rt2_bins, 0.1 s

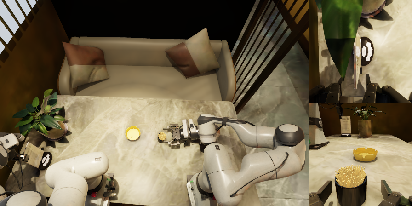R 299 -78 35, -2 98 -21, 100 3 2, 88. L 80 681 184, 8 1 -100, -1 -100 -1, 40. Camera -177 -13 1165, 54 0 -84, 2 -100 1

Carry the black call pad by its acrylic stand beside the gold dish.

0 128 126 132 128 128 128 0 128 128 128 127 127 127 138
